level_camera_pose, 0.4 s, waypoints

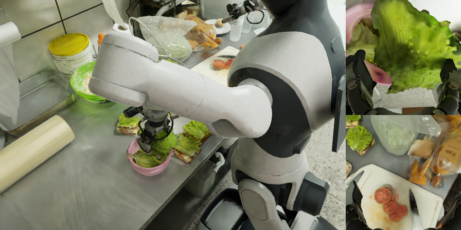R 244 619 1263, -80 53 27, 32 1 95, 121. L -66 767 615, -7 100 6, 71 1 71, 99. Camera 872, 0 72 70, 100 1 0
R561655566420553527532501595121 L484692404493600506571501571099

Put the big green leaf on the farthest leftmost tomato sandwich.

L483692404493600506570500571078
